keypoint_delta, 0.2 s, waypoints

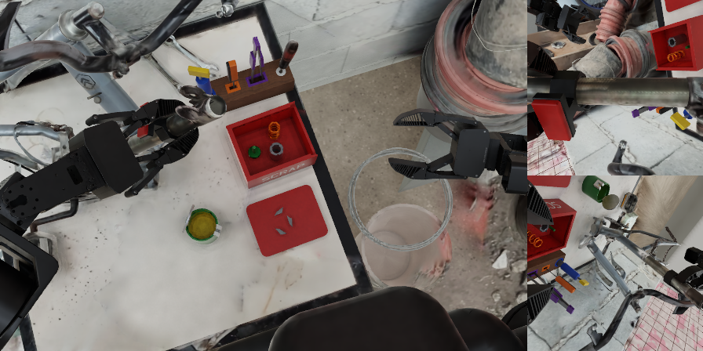R 215 832 258, -98 13 13, 3 -57 82, 62. L -105 652 229, 67 49 56, -43 -36 83, 28. Camera 1041, 0 97 23, 100 0 0

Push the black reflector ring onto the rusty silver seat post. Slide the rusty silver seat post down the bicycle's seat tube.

R500500500500502496500497504 L480525500508506487493493516
